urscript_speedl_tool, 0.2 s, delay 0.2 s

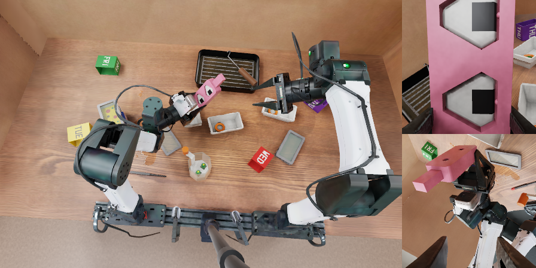R 167 559 334, -81 57 15, 19 49 -85, 39. L 2 711 404, 81 12 57, 54 21 -82, 52. Camera 858, 1 93 37, 100 -1 0

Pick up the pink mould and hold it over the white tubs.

speedl(in_tool([0.002, 0.001, 0.002, 0.00, 0.00, 0.00]), a=5) # right
rq_move(148) # right
speedl(in_tool([0.016, 0.027, 0.032, -0.28, 0.17, 0.24]), a=5) # left
rq_move(224) # left
